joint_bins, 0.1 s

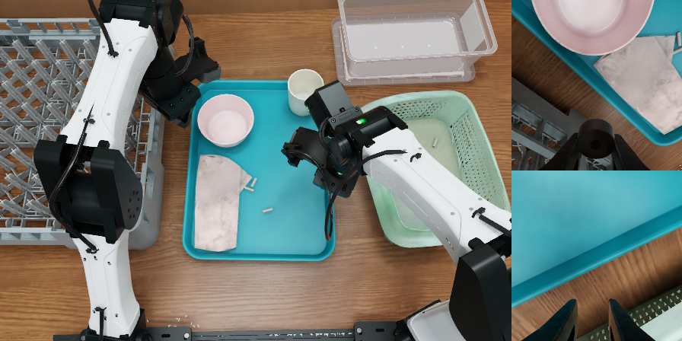R joints 27 94 68 -56 5 -39, 296 -123 106, 17 -1 -99, 88 -44 16, 20. L joints -10 128 125 -94 7 35, 392 158 158, -13 -11 -99, -70 -70 17, 21. Camera 9 19 868, 36 1 -93, -2 -100 -1

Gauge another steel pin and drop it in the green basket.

141 141 133 129 124 113 57 128 128 128 128 128 128 0
